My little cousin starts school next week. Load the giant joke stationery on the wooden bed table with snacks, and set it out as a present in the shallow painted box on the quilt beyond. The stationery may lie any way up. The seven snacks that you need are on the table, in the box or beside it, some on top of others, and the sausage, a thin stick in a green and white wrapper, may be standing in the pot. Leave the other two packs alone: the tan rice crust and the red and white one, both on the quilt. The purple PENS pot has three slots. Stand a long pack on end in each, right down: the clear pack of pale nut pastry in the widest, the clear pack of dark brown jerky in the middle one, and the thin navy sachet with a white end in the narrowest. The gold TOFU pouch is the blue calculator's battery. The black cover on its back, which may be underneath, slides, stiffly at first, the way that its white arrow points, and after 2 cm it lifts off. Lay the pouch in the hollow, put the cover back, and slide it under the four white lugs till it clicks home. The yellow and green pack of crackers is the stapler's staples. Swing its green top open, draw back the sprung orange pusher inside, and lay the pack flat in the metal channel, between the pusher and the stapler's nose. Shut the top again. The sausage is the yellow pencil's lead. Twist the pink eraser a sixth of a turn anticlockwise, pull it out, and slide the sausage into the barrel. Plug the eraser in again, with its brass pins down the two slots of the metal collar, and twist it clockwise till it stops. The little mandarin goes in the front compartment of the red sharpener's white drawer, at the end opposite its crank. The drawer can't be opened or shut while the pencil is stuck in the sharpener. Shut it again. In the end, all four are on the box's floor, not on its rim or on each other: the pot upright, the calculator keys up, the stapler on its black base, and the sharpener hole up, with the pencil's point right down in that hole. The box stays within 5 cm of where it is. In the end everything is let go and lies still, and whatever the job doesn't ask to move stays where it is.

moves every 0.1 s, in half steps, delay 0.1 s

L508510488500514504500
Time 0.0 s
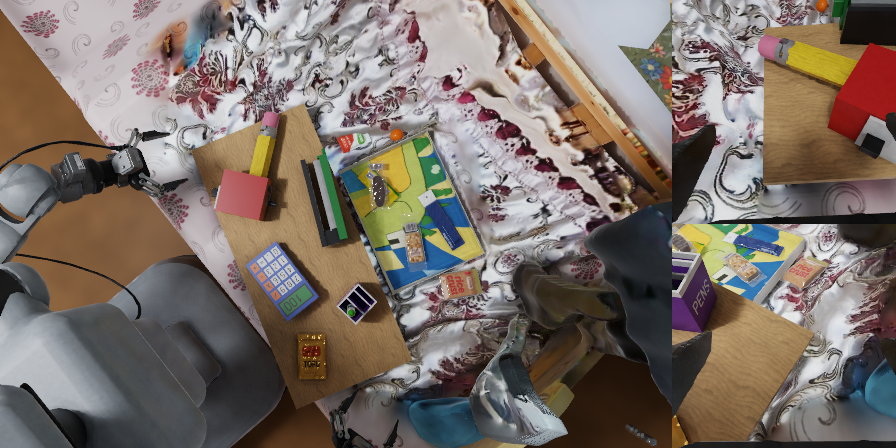C587 R521787175547558567582499443101e401748091 L418790300575560529538498407100e306742206

L519520476500526511500
L522524473500532513500
L523524470499532509500e469474590
L520526473501532508500e473472593
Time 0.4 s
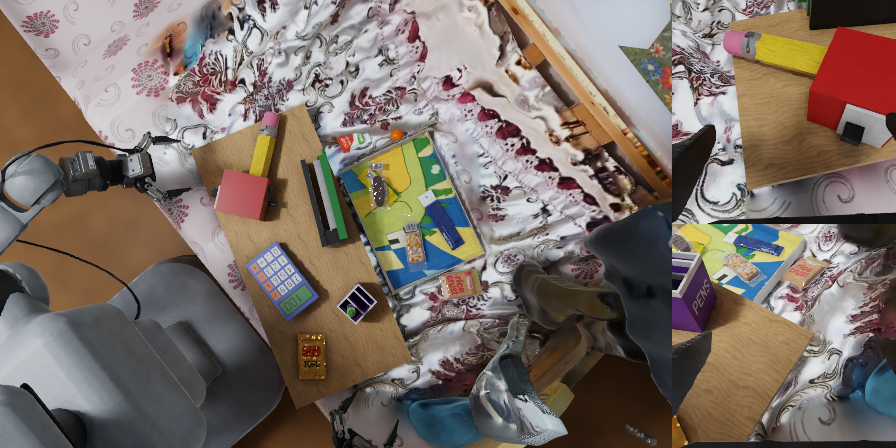C587 R521787175547558567582499443101e401748091 L422793295575564516520500402100e302740217

L519530470499532509500
L517526472498530507500
L516520479500526504500
L512516485500520504500
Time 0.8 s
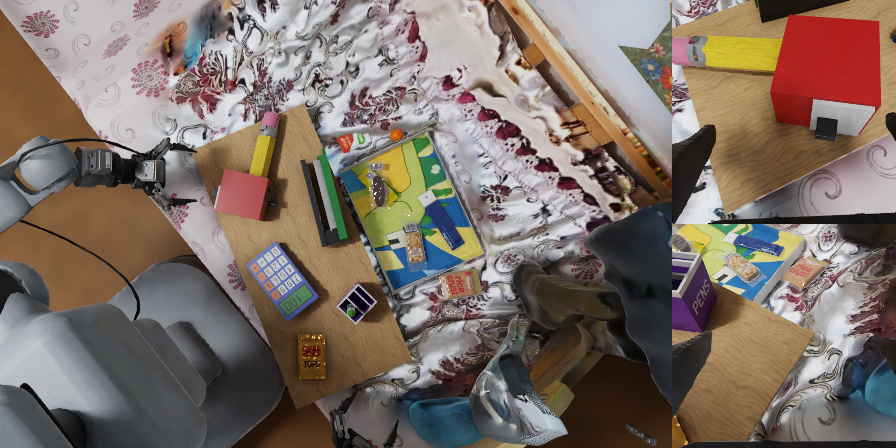C587 R521787175547558567582499443101e401748091 L426798289573568499498500400100e299736234

L508510493500512504500e498486541
L506508493501510502500e499486537
L505510492500510500500
L505512490499510503500
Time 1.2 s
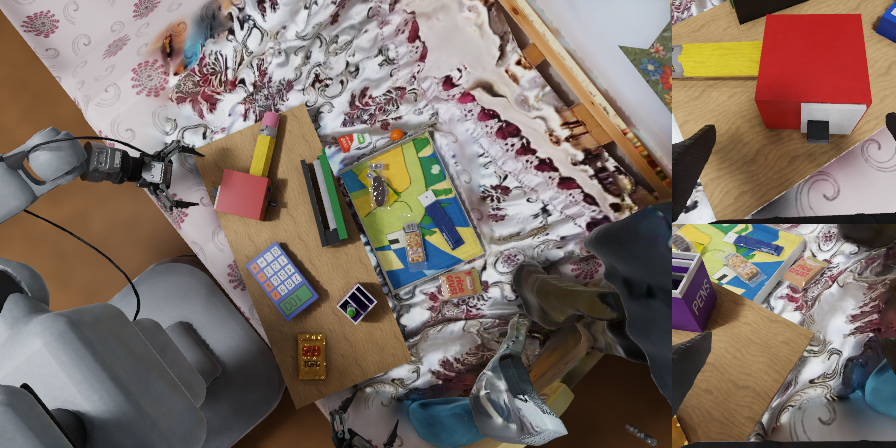C587 R521787175547558567582499443101e401748091 L428800287572569492488501401100e299734243

L507508491499510503500
L507506491500510500500
L505508492500510500500
L502508495499508503500e501492527
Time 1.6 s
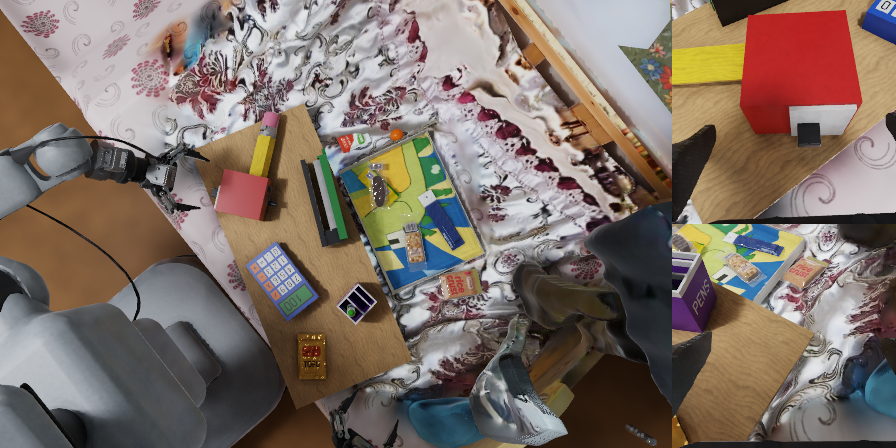C587 R521787175547558567582499443101e401748091 L429802285570570486481500402100e300733248

L502504499e501492519
hold
hold
hold
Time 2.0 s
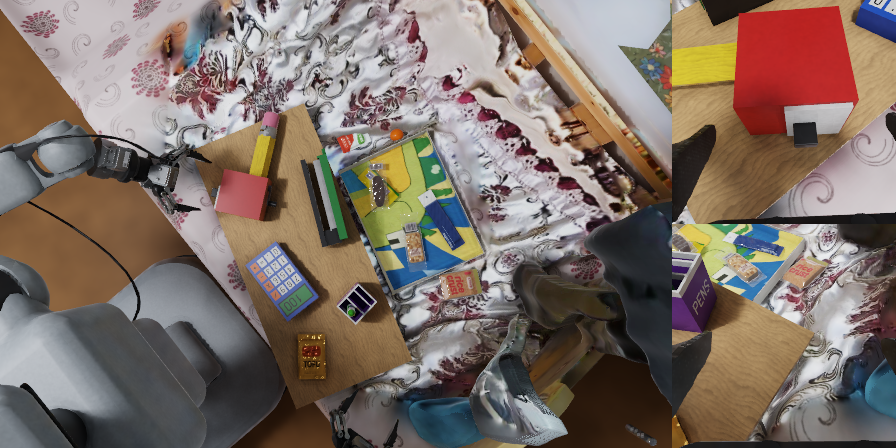C587 R521787175547558567582499443101e401748091 L429802285569570484478499402100e300733251

hold
L520522497
L538538494
L531532491500500500500
L525526493
L523528494
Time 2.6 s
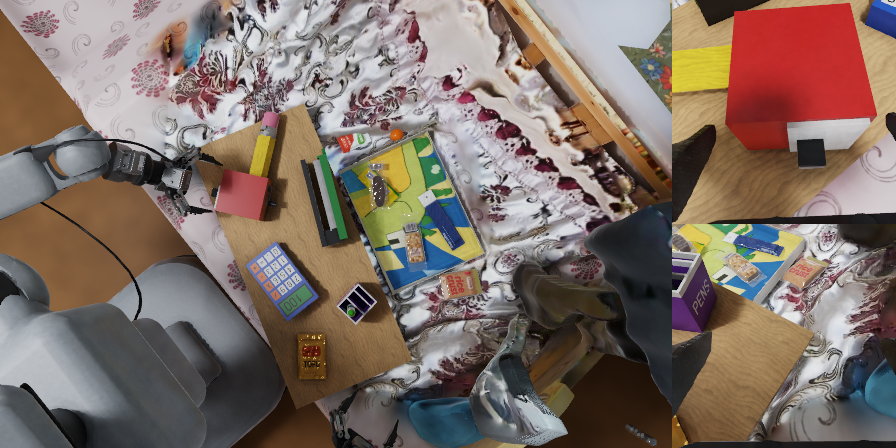C587 R521787175547558567582499443101e401748091 L435808284570570485479500402100e303736255

L523526494
L514514497
L510512498
L511514500e506500517
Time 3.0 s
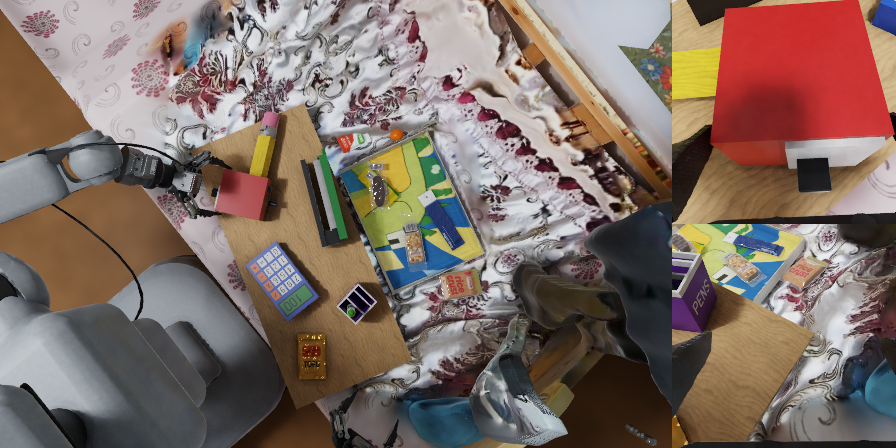C587 R521787175547558567582499443101e401748091 L439812283570570485479500402100e305740257

L510514498e506500517
L509510497
L509510497
L510510498
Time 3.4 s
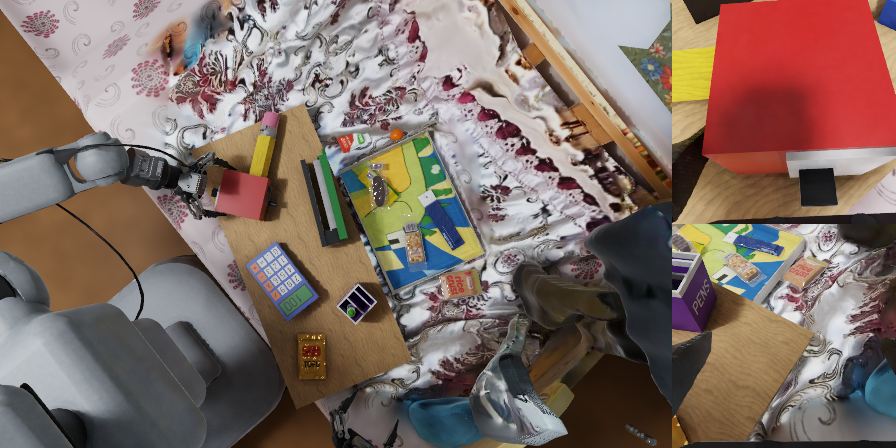C587 R521787175547558567582499443101e401748091 L441814282570570485479500402100e307740259

L508510499
L506508500
L503506501
L500502500
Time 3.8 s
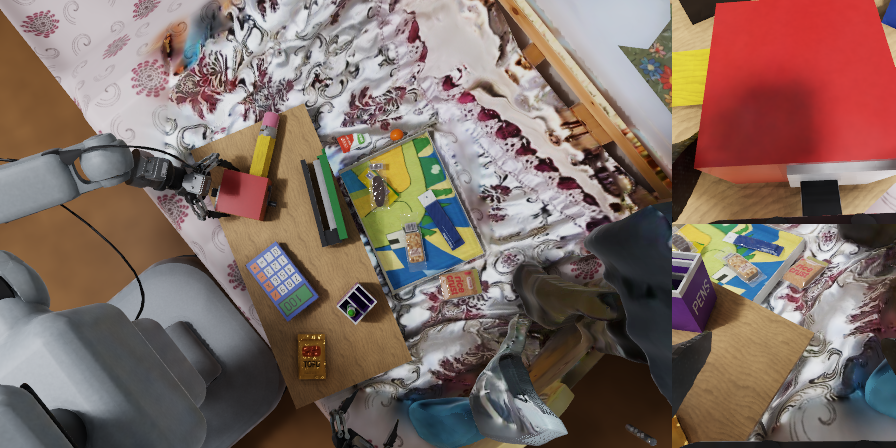C587 R521787175547558567582499443101e401748091 L443816282570570485479500402100e308742260

hold
hold
L500500500503500501460
L500500500503500501460
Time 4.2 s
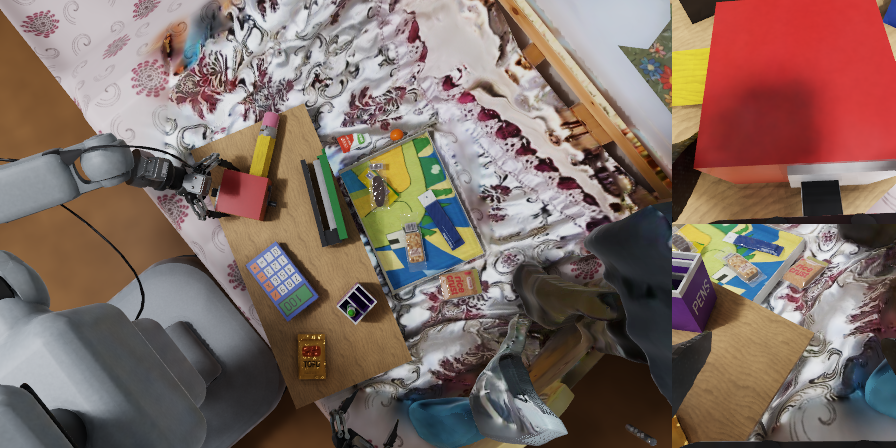C587 R521787175547558567582499443101e401748091 L443816282569570485479500402098e308742260

L500500500500500500460
L500500500500500500460
L500500500500500500460
hold
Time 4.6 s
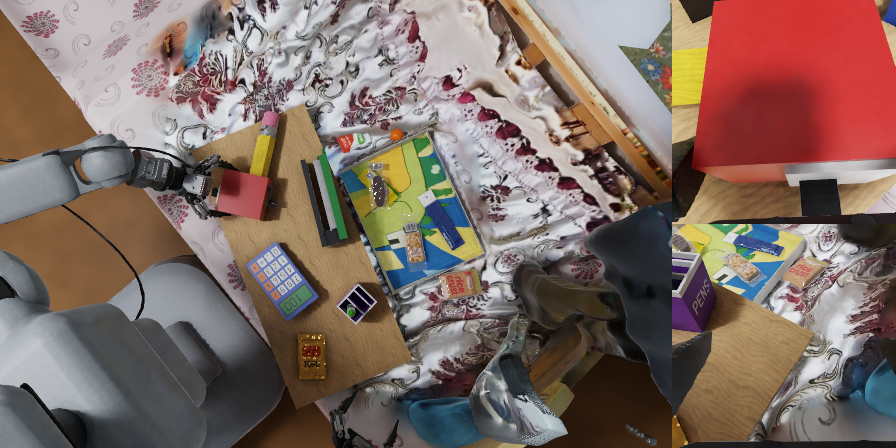C587 R521787175547558567582499443101e404748090 L443816282569571485479500402095e307741260

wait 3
R490492519501490504492 L504470499503504497490
R482482537503478508492 L506440498505506496490
R485478540502476506494e569482445 L512422498506506493490
R481480546503474508500e579476443 L521440492513514489490
R469484554503470509500 L522464485520520486490
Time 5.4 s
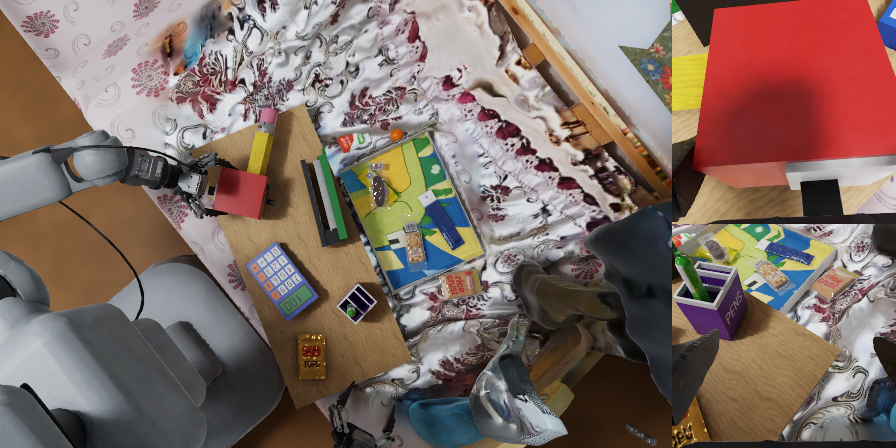C587 R518783183534558574589504455093e412747084 L443807282570570485475504403095e306739261

R477488542505478507500 L519478487516516490490
R479486546504478505500e572486469 L518480485513516489490
R472484557505474507500e593478464 L523476487519520487490
R474488552503476508500 L519478489515516488490
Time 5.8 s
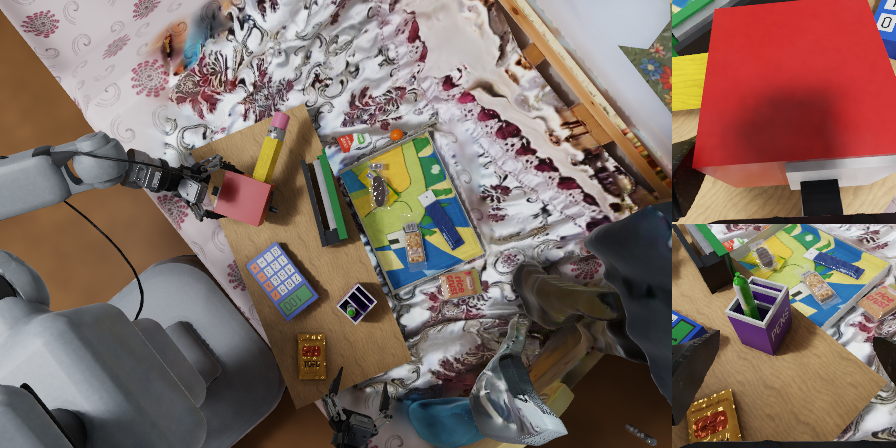C587 R512779193517557581596511472093e427744078 L446804280573567485464518408095e306737263

R474490552505478507500 L521478488515516488490
R471488560507476506500 L524476489519518487490
R472488557507476506500e601472484 L523476487517516487490
R473488559505476507500e612460484 L523476487517514487490
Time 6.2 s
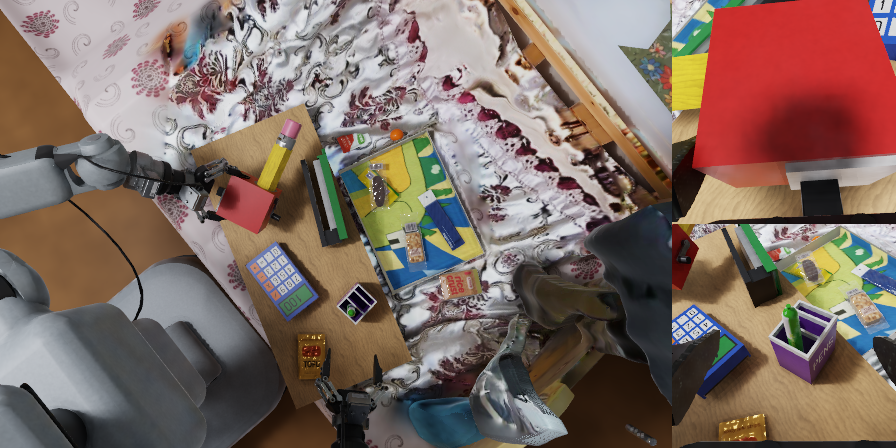C587 R506776205500553584598516490093e444743075 L449802278575564484456531416095e306735265

R468496559503474508500 L523476487518516485490
R470494558507476506500 L523474487518516485490
R472494557509476507500e604474515 L522476490519516487490
R470494562507474508500e615464524 L523474487520516486490
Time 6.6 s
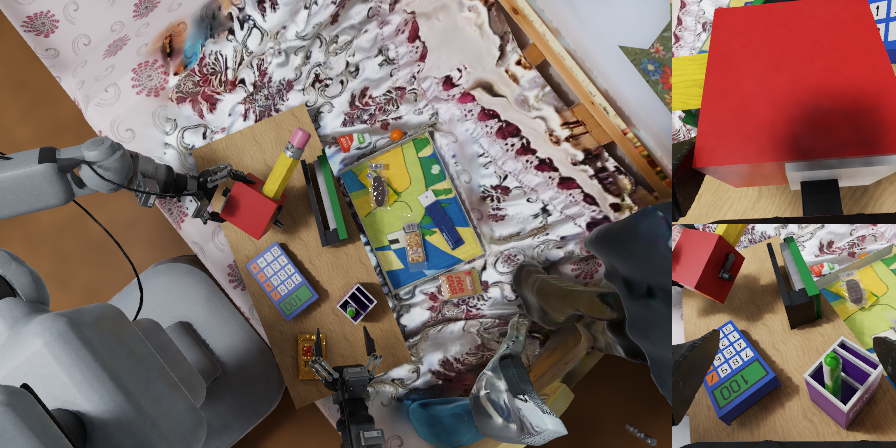C587 R500774217482549585597521508093e465739076 L452799276578560483450545426095e307735266

R475500554504478505500 L523474487519514487490
R474498557508476505500 L522474485517514487490
R470496562510472509500e577524559 L525472487520516484490
R481498552507478506500e561526554 L523474487518514485490
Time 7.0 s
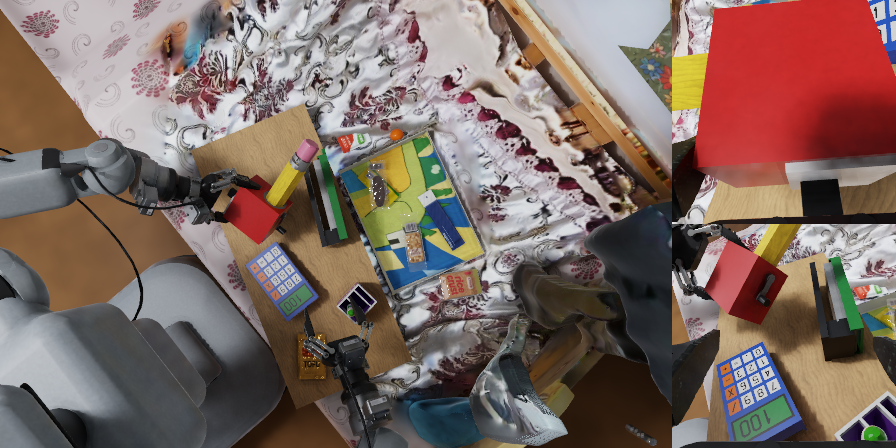C587 R493773229464542583593526527093e483738083 L455797275581556483447558438095e307735268

R481500554508478505500 L522474485519514487490
R472500562512474508500 L524472485524516485490
R484500549509482507500 L522472485516514486490
R487502545511480507500 L522472485516512486490
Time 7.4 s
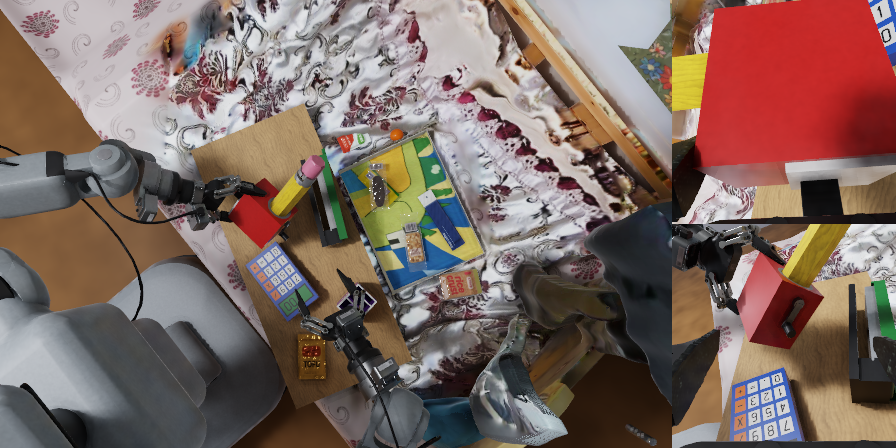C587 R487773240448535578585528544093e493748097 L458794273584552483447570453095e308736269

R481506547512474508500 L524474491522514485490
R487506541509482507500 L519476489515512488490
R501504519503494503500 L522472485518512485490
R503502503 L527470486527514481490
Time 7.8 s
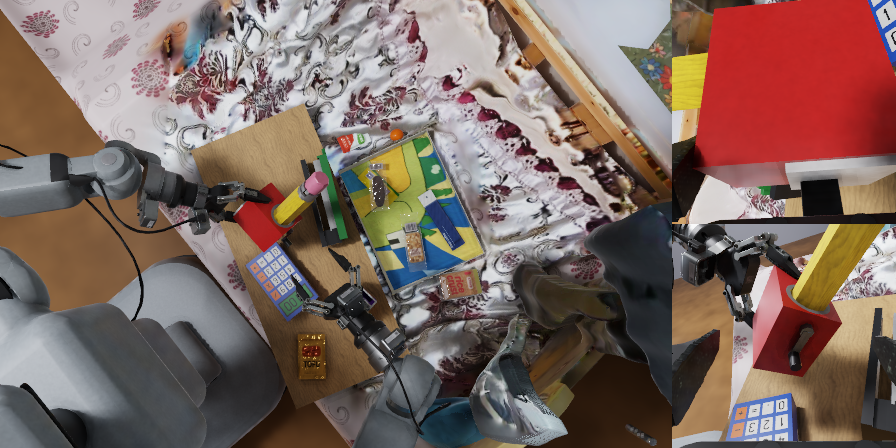C587 R484773247436527572577528558093e497755110 L462792271586548482449580468095e309737269

Re510490498 L527468481525514482490
Re509488497 L524468483522512483490
L520472486516512486490
L515478488507506491490
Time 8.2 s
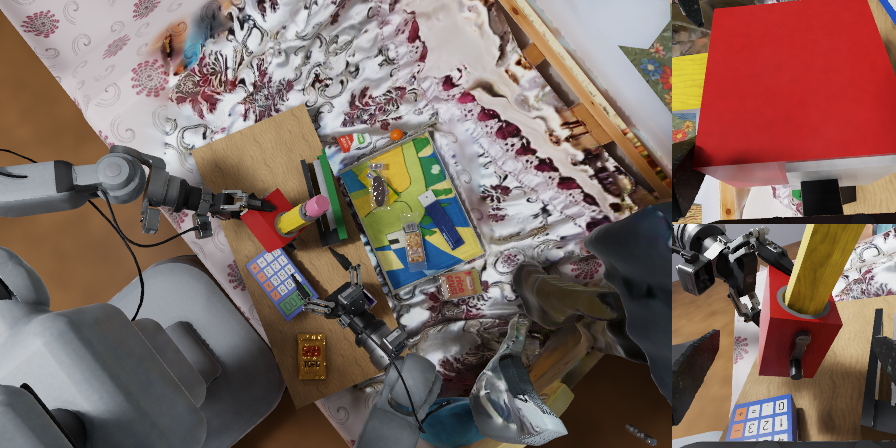C587 R484773248436527572576529558093e498754110 L465789269588543482455588488095e311739269

L513482495508504493490
L512480493512506491490
L516476490511506490490
L516476490511506490490
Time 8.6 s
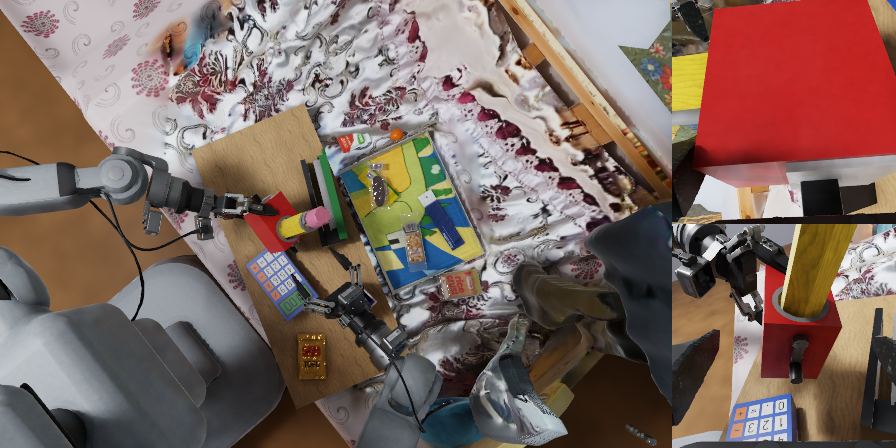C587 R484774247436527572576528558093e498754110 L467788268589541482457590496095e311740269

L517474487511508490490
L512478491505504492490
L509482495502502493490
L505486496
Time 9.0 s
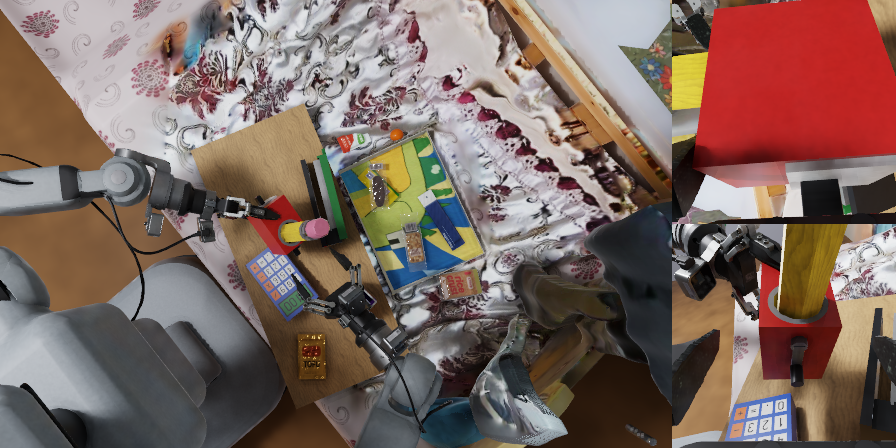C587 R484774247436527572576528558093e498754110 L468786267590539482461592503095e312741269

L505488496
L504488499
L504488499
L504488499
L504488499
L504488499
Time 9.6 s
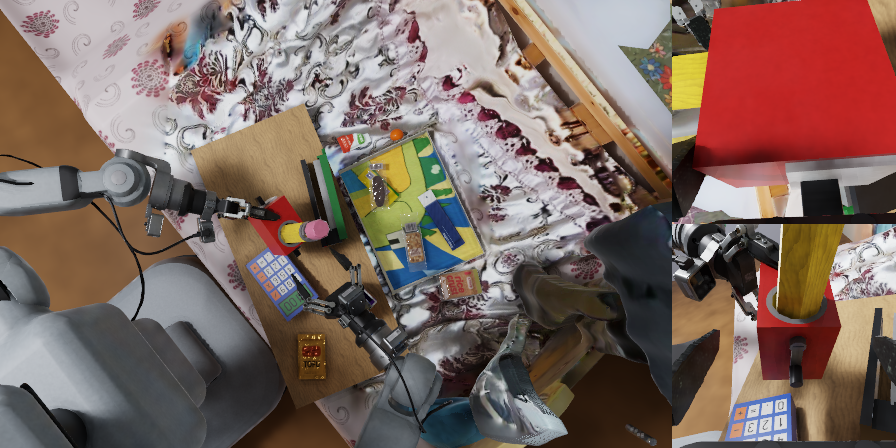C587 R484774247436527572576528558093e498754110 L469786267591538481462592503095e312741269

L504490499
L503492497
L503494497
L501494497
L502496499
L502496499
L502496499
L502496499
L502496499
L502496499
L502496499
hold
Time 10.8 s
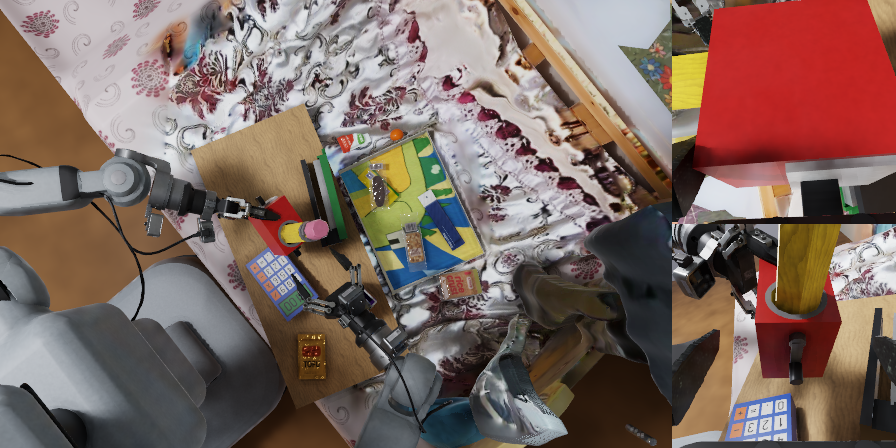C587 R484774247436527572576528558093e498754110 L469785267591537481463593503095e312741269

hold
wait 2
R481508524500496500500
R464516547501490502500
R463512545501490504500
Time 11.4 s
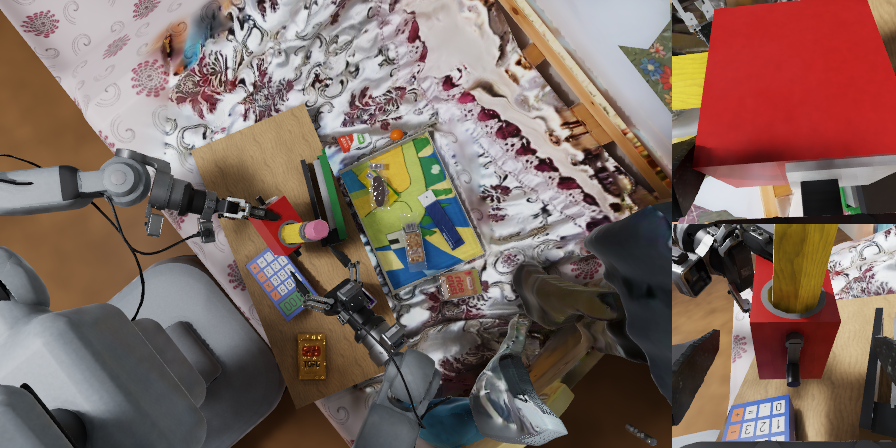C587 R482775250434527571575528559093e499755112 L469785267591537481463593503095e312741269

R471512536
R471512532
R468510529
R480504516
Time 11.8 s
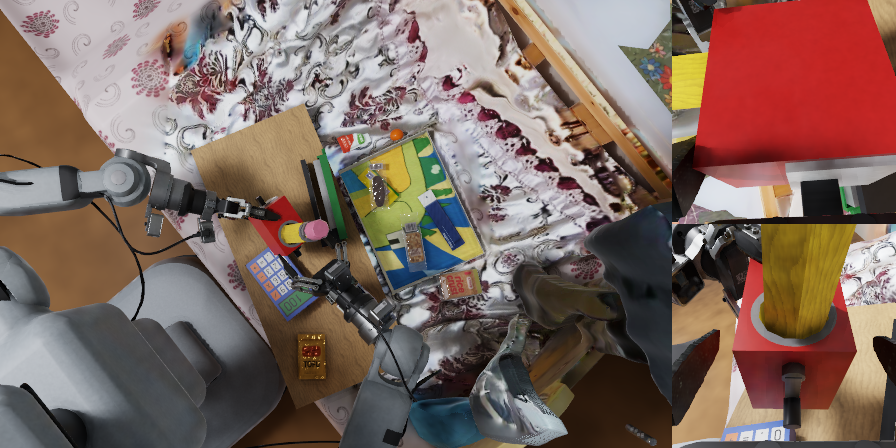C587 R476778258432526569573529561093e499760120 L469785267591537481463593503095e312741269

R484502514
R483504517
R480504516
R485502512
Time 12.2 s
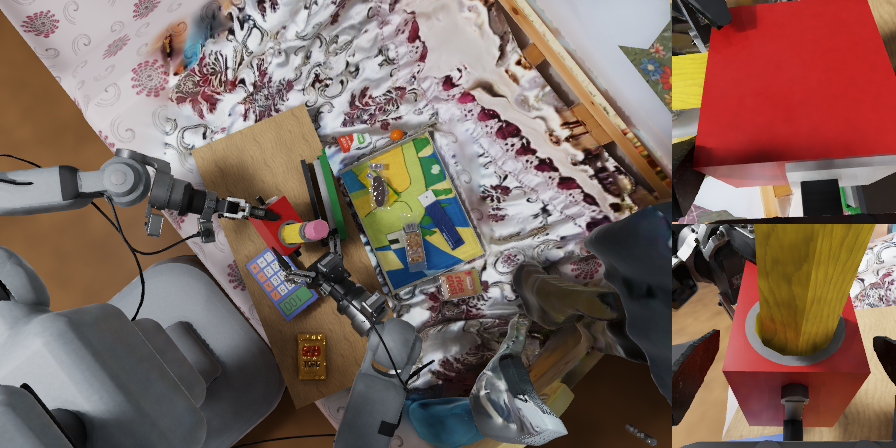C587 R473779261432526569573529561093e498761123 L469785267591537481463593503095e312741269

R487502511e506496504
R489502510e508496504
R489504506
R490504508
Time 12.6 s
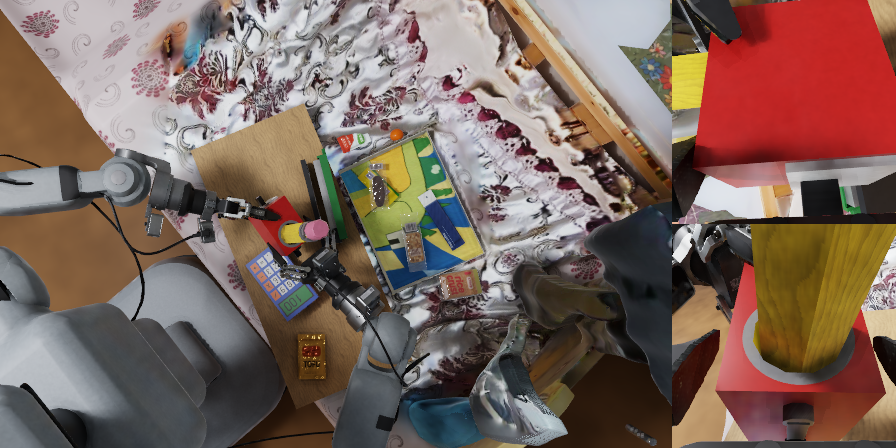C587 R471779263432526569573529562093e499762124 L469785267591537481463593503095e312741269

R490502508
R493500505
hold
hold
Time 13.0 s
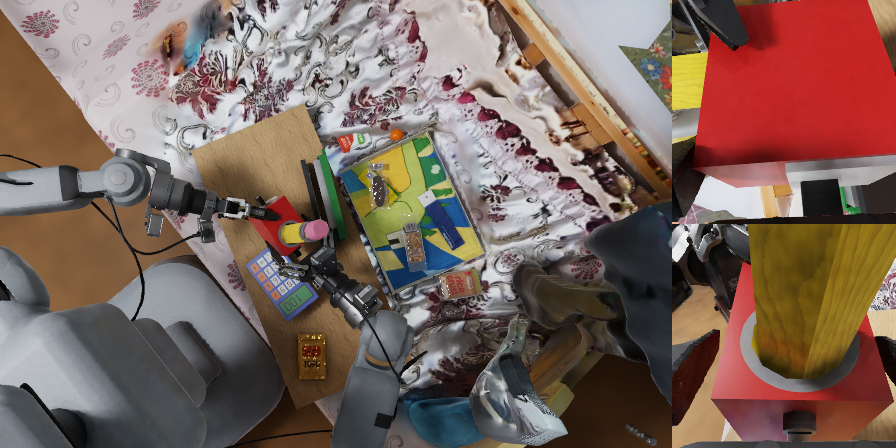C587 R470780264432526569573529562093e498762125 L469785267591537481463593503095e312741269

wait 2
R498500501500500500460
R498500501500500500460
R500500500500500500460
R500500500500500500460
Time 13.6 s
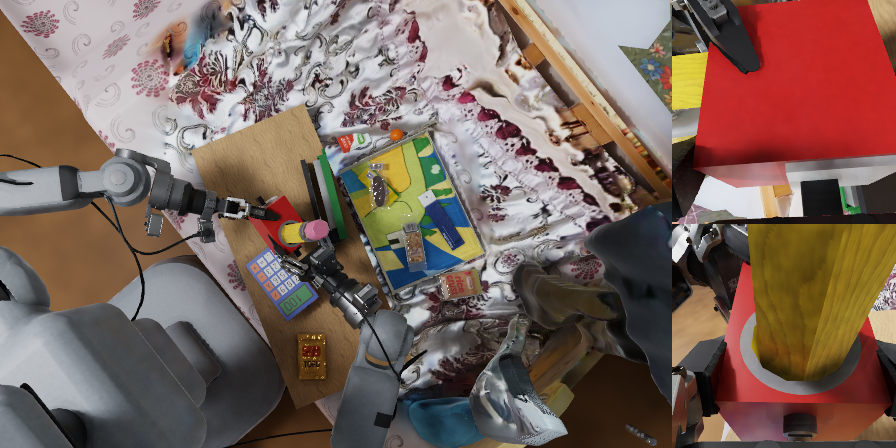C587 R470780264432526569573529562068e498762125 L469785267591537481463593503095e312741269

R500500500500500500460
R500500500500500500460
hold
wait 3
L499500498500500500514
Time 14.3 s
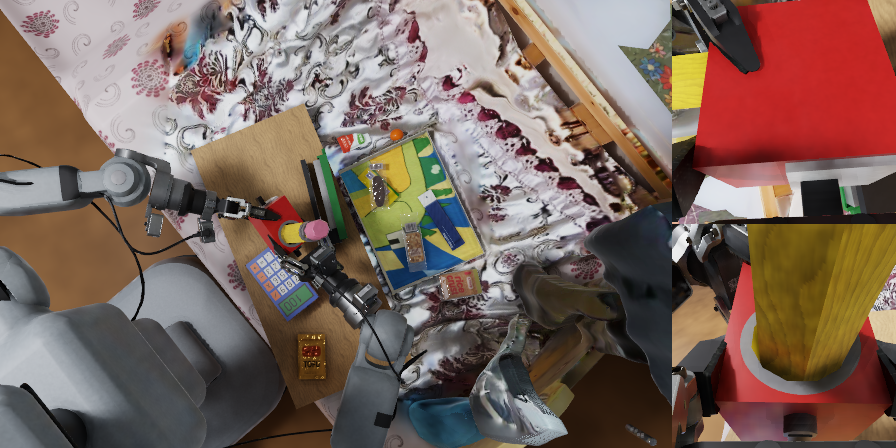C587 R470780264432526569573529562068e498762125 L469785267591537481463593503095e312741269

L499500498500500500505
hold
hold
hold
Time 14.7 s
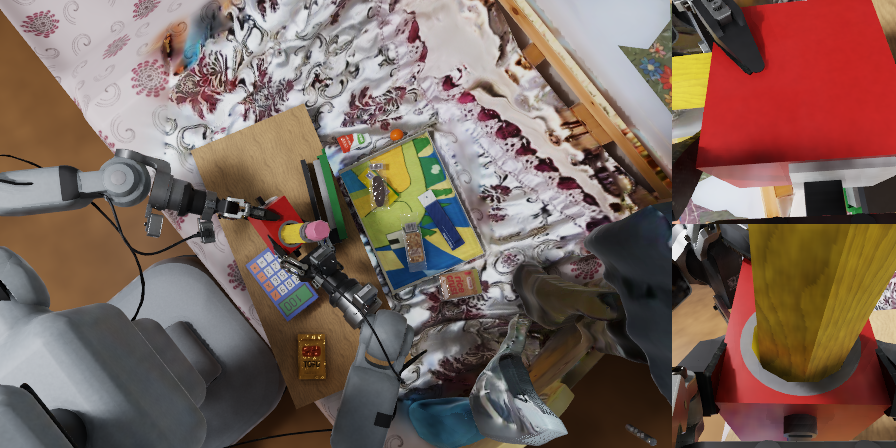C587 R470780264432526568573529562068e498762125 L469784267591537481463593503099e312740269

hold
L472492506
L445480512
L455486510
L452488509
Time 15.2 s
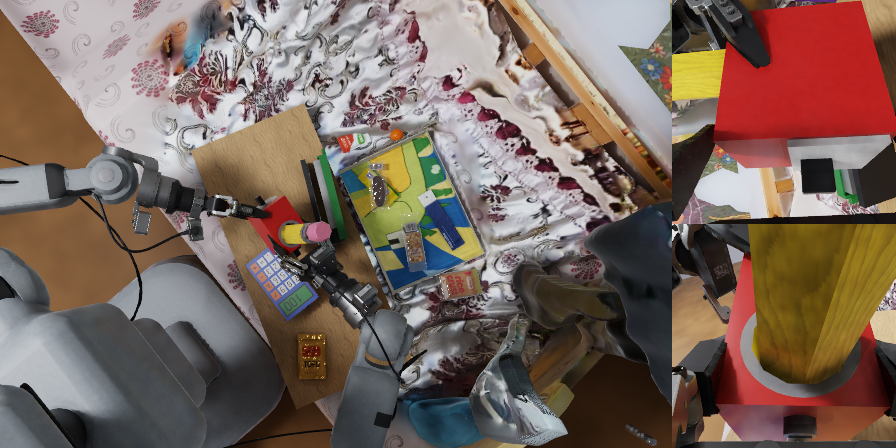C587 R470780264432526569573529562068e498762125 L463781268591536481463593503100e307734268

L438482512
L453490511
R478510517503492490490 L452498515
R459526534503486480490e519500546 L442496515500498506500
